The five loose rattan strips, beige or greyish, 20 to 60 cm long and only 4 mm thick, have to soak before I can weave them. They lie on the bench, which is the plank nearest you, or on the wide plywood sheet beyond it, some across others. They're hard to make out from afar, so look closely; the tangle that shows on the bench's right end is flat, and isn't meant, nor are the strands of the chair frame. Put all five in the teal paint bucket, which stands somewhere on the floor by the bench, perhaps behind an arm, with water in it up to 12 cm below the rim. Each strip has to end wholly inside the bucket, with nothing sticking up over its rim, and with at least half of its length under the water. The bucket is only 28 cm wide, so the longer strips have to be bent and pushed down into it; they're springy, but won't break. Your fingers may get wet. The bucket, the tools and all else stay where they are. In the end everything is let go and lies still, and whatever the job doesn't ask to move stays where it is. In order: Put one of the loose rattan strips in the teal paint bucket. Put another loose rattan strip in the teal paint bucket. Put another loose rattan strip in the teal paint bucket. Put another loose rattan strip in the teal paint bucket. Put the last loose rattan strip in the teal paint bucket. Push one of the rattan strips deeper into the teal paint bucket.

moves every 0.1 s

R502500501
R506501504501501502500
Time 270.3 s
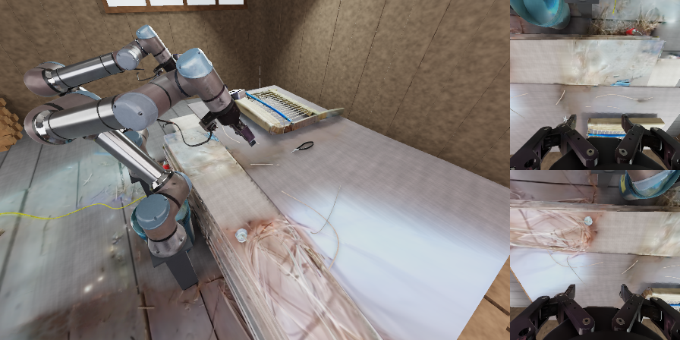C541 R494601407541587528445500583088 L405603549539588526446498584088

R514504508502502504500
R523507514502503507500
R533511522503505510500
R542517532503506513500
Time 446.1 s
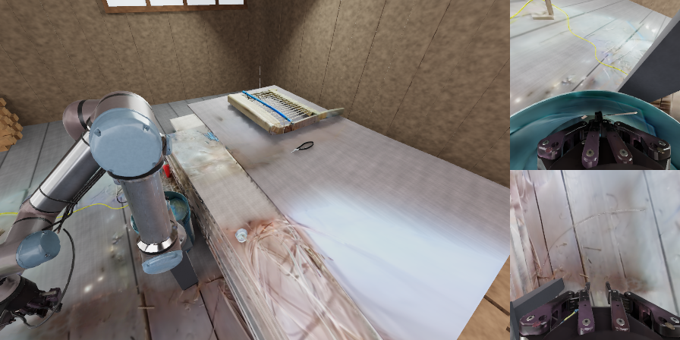C541 R345686297503600502405503468032 L343745439457586528540490591000

L507511513500514500500
L507511513500514500500
L508511512500514500500
L508511512500514500500
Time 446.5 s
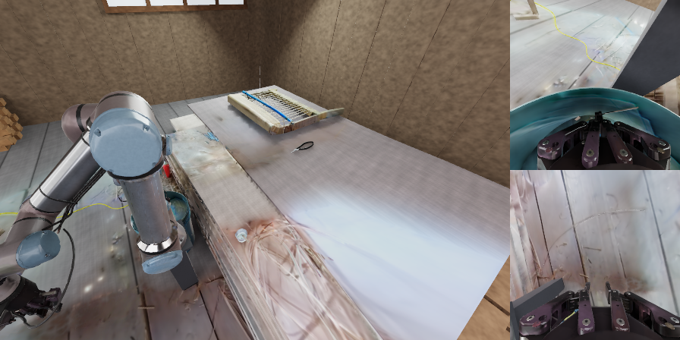C541 R345686297503600502405503468032 L345748442460586533550490586000

L508511512500514500500
L509511512500514500500
L509512512500514500500
L509512512500514500500
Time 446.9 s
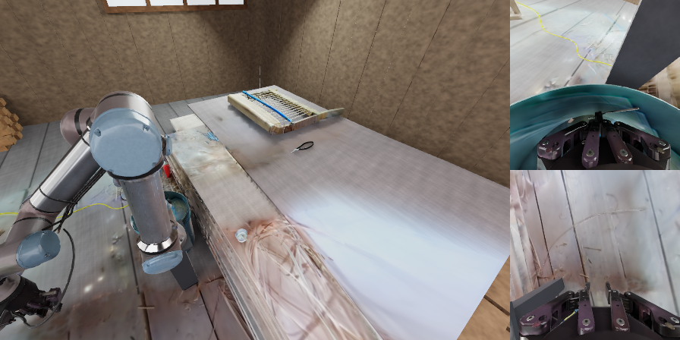C541 R345686297503600502405503468032 L347750445464585537560490580000

L510512511500514500500
L510511511500514500500
L510511510500514500500
L511511510500514500500
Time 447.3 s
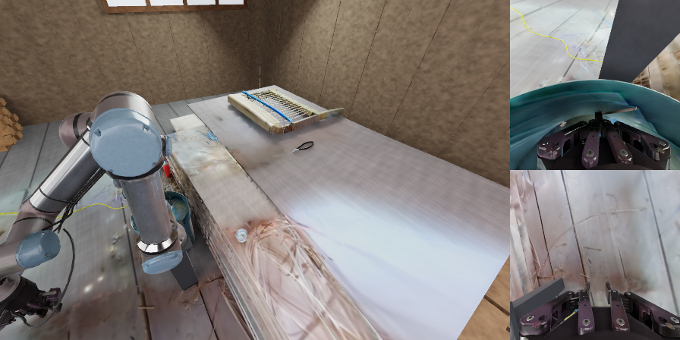C541 R345686297503600502405503468032 L349753448468585541568491572000

L511511510500514500500
L511511510500514500500
L512510510500513500500
L512510510500513500500
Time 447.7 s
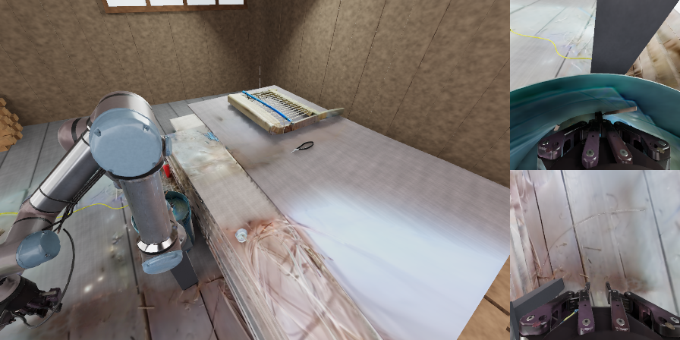C541 R345686297503600502405503468032 L352755450473586544576491564000

L512509509500513500500
L513509509500514500500
L513508508500514500500
L513509508500514500500
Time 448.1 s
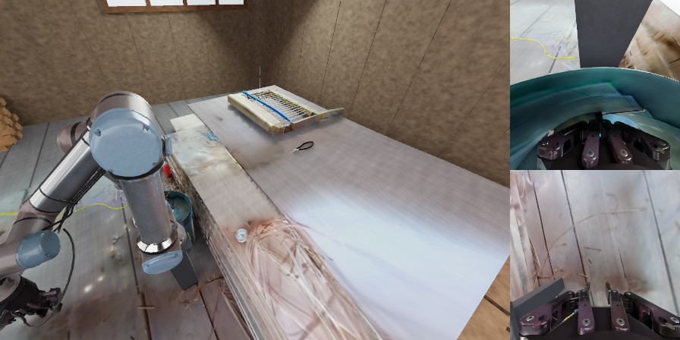C541 R345686297503600502405503468032 L354758452478586546583491555000

L513510508501514500500
L513510507501514500500
L514510507501514500500
L514510507500514500500
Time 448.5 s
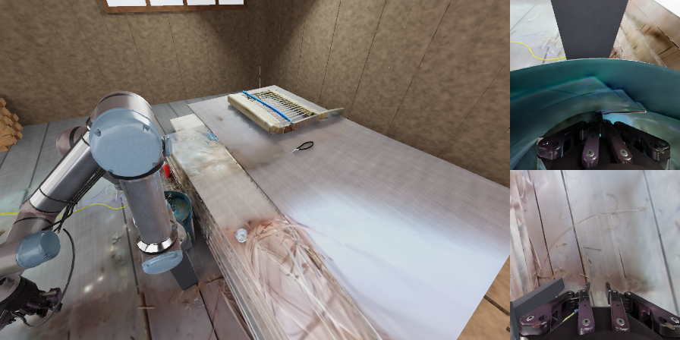C541 R345686297503600502405503468032 L357760453484586549589491545000

L514510507500514500500
L514510506500514500500
L514509505500514500500
L515510505500515500500
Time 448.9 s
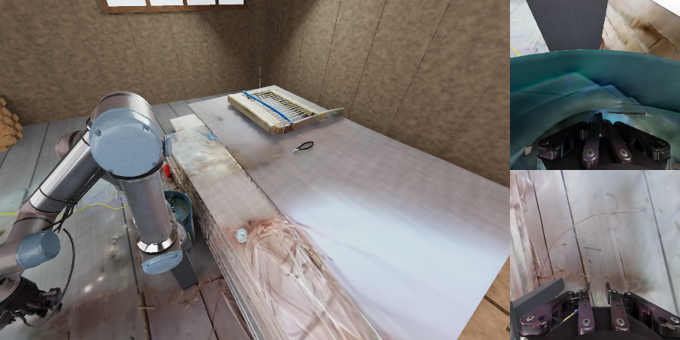C541 R345686297503600502405503468032 L360762454489586550593491536000

L512508504500512500500
L511508503500511500500
L510508502500510500500
L509508502500509500500
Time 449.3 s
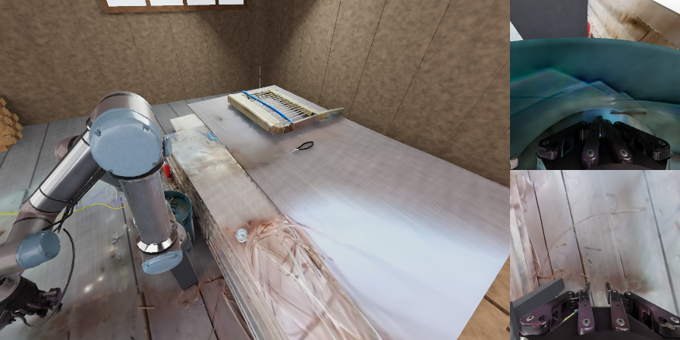C541 R345686297503600502405503468032 L363764455494586551596491527000

L509507502500509500500
L509507502500508499500
L509507502500508499500
L508507502500507499500
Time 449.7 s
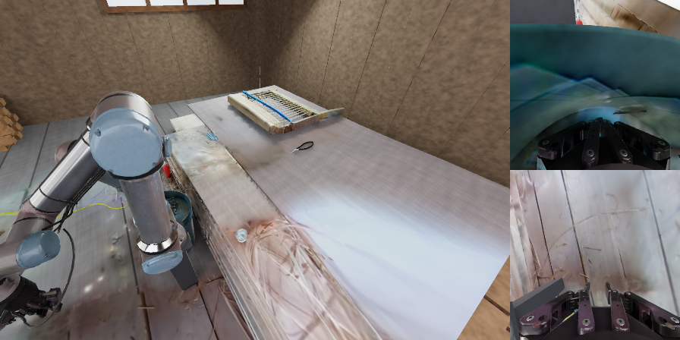C541 R345686297503600502405503468032 L365765456498586552598491520000

L507507502500507500500
L506507502500506500500
L506506502500505500500
L506505502500505500500
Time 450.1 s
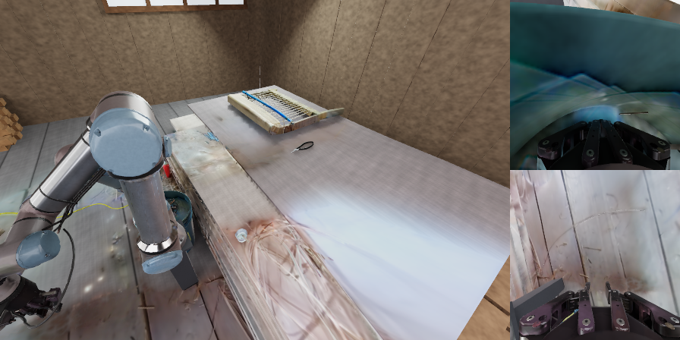C541 R345686297503600502405503468032 L366767456500586551598491515000

L505503502501504500500
L505502502501504500500
L504502502501504500500
L504501501501504500500
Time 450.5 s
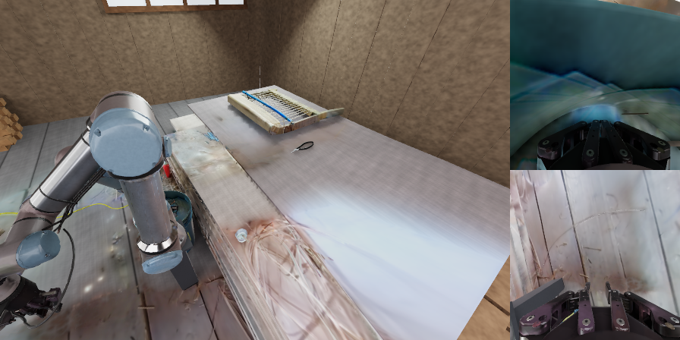C541 R345686297503600502405503468032 L367767456502586551599491512000

L504502501501504500500
L505502501500504500500
L505502501500504500500
L505502501500504500500
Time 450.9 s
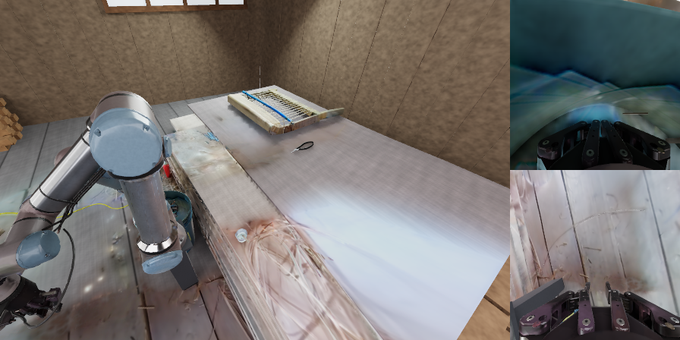C541 R345686297503600502405503468032 L368768456503586551599491509000

L505502501500503500500
L504502501500503500500
L504503502500503499500
L503503501
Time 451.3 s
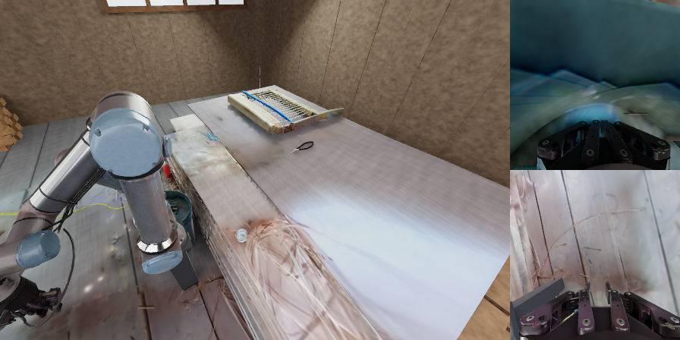C541 R345686297503600502405503468032 L369768456505586551599491506000

L502502502
L501501502
L501501502
L500500500
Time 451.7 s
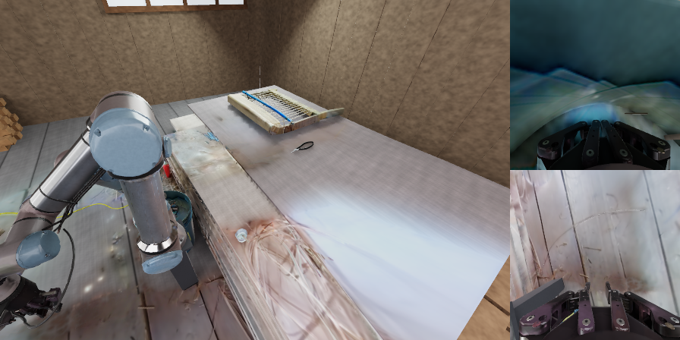C541 R345686297503600502405503468032 L369768456506586551599490505000

hold
hold
hold
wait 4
L499483487
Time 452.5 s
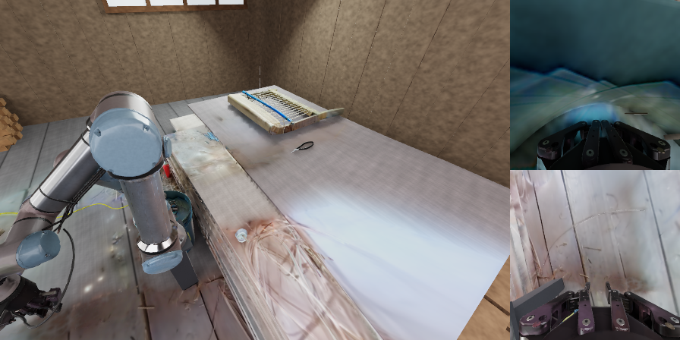C541 R345686297503600502405503468032 L369768456506586551599490505000

L498466473
L498449462497500501500
L498437455496500502500
L499428455491500503500
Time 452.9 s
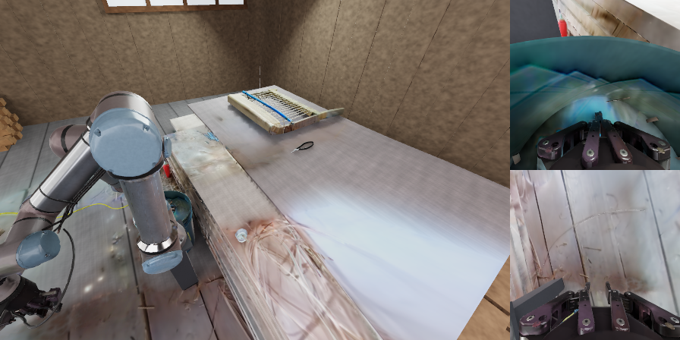C541 R345686297503600502405503468032 L369758448505587550599491505000

L500422458488500505500
L501419462484500506500
L502417465482500506500
L503416466481500506514
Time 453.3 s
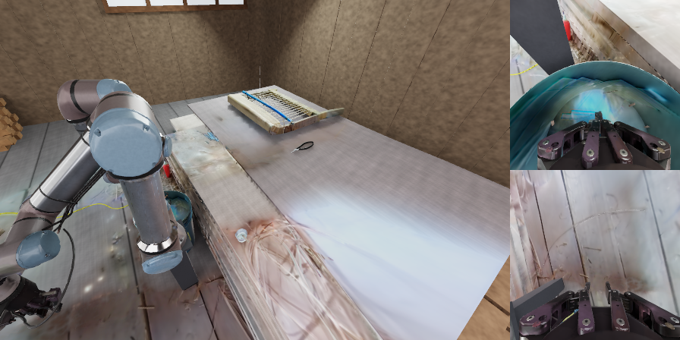C541 R345686297503600502405503468032 L368739438501592539600496506000

L504416467481500505500
L504416468481500504525
L504415468482500503525
L504415468483500501536
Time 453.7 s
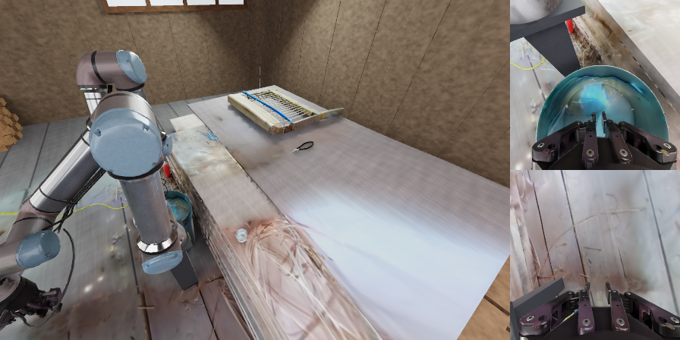C541 R345686297503600502405503468032 L369719430498597525600501506018

L505415468484500500532
L505414468484500499540
L505414468484500499540
L504434476488500499540
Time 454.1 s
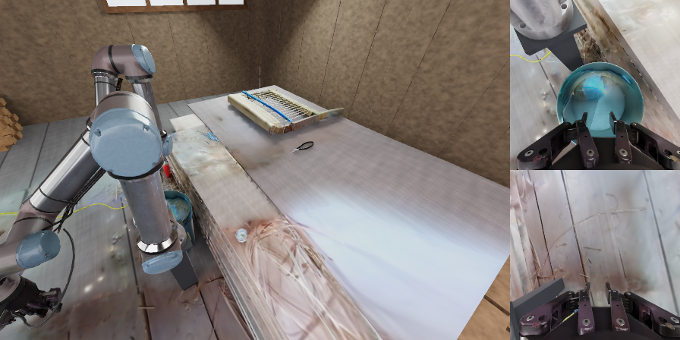C541 R345686297503600502405503468032 L370699422498599512600501506051

L504434475488500499540
L504433475488500498532
L503447480491500499524
L503461486493500499516
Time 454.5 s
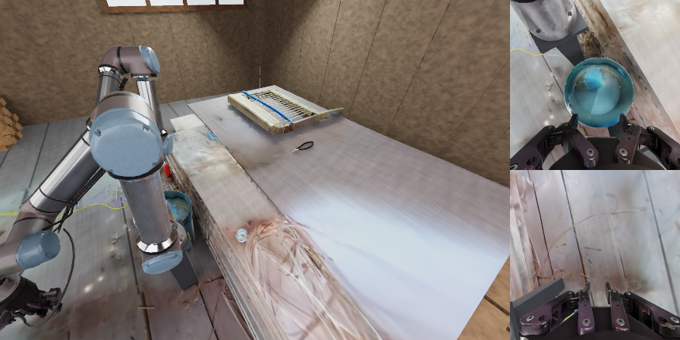C541 R345686297503600502405503468032 L371684416499600502600501505084

L502477492496500499506
L501488496
L501494498
L501497498
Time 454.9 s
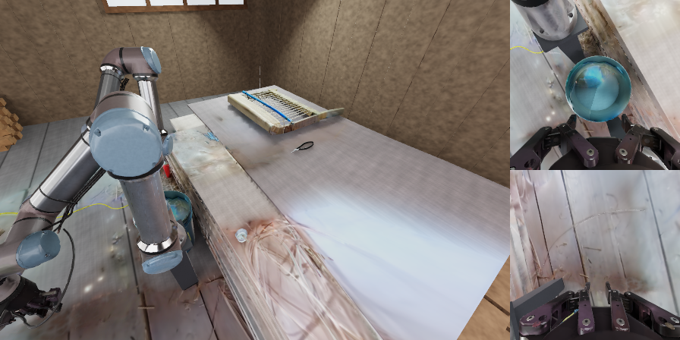C541 R345686297503600502405503468032 L371680415499600500600501505088

L501498499
hold
hold
hold
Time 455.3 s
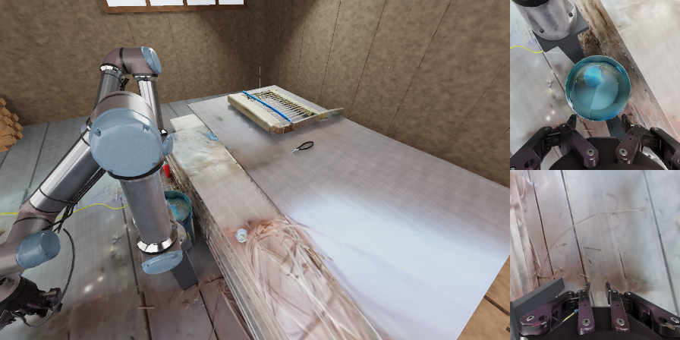C541 R345686297503600502405503468032 L371680415500600499600500505088

hold
hold
hold
hold
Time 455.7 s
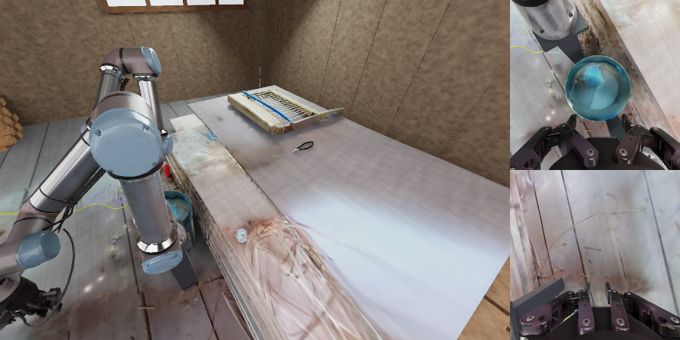C541 R345686297503600502405503468032 L371680415500600500600500505088

hold
hold
hold
hold
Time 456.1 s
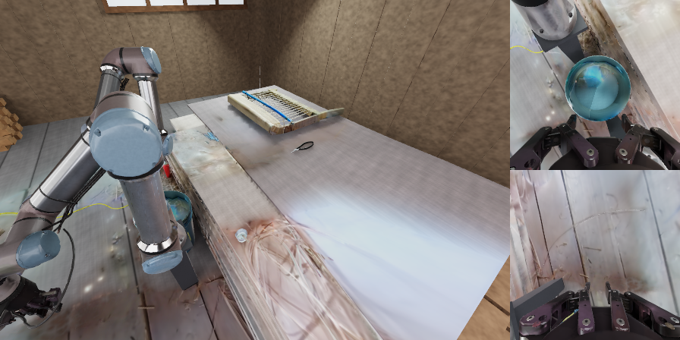C541 R345686297503600502405503468032 L371680415500600500600500505088

hold
hold
hold
hold
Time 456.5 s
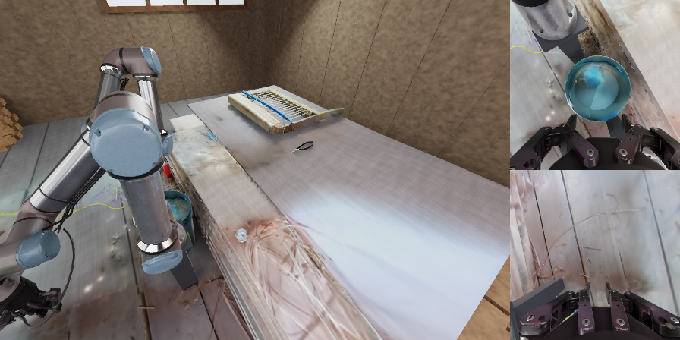C541 R345686297503600502405503468032 L371680415500600500600500505088

done
